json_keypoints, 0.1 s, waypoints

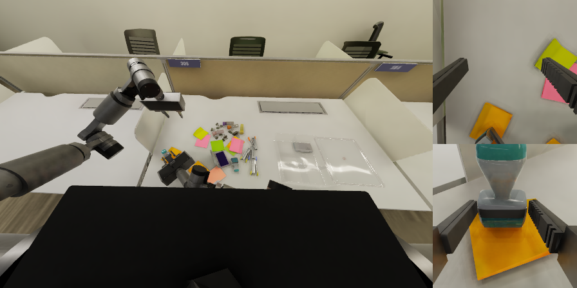R 447 275 37, 67 61 -43, 70 -71 8, 48. L 616 231 171, 33 0 -94, 0 -100 0, 68. Base. Head 0 58. Camera 145 0 637, 54 1 -84, 2 -100 0
{"right": {"points": [366.7, 201.6, 88.5, 423.0, 298.8, 34.3, 470.4, 250.5, 39.4]}, "left": {"points": [575.4, 231.8, 283.9, 615.3, 187.6, 170.8, 615.7, 275.4, 170.7]}, "base": [0.0, 0.0, 0.000], "head": [0.000, 1.011]}

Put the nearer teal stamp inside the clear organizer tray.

{"right": {"points": [365.8, 200.8, 88.8, 424.9, 295.1, 34.9, 466.6, 252.5, 39.1]}, "left": {"points": [574.6, 231.3, 283.1, 615.0, 187.2, 170.1, 614.3, 275.4, 169.8]}, "base": [-0.8, -0.4, -0.001], "head": [0.000, 1.008]}
